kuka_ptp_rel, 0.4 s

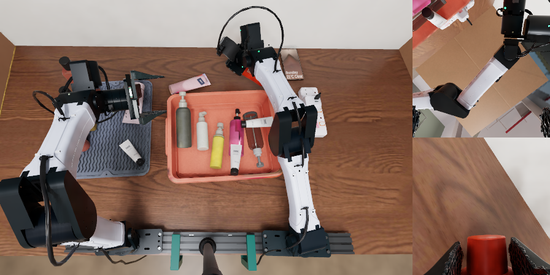R joints 14 154 143 -37 -8 -45, 648 -79 99, 61 26 -75, 74 -53 42, 38. L joints 8 97 73 -34 77 -82, 383 150 265, 28 -94 -19, 77 10 64, 93. Camera 53 30 802, 36 -1 -93, 1 -100 2

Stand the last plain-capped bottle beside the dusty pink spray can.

R: PTP_REL {A1 4.12, A2 -23.87, A3 -38.43, A4 26.05, A5 -4.49, A6 9.09}
R: GRIP(0.0)
L: PTP_REL {A1 -4.26, A2 2.67, A3 -0.56, A4 -17.79, A5 -4.78, A6 0.13}
L: GRIP(93.0)
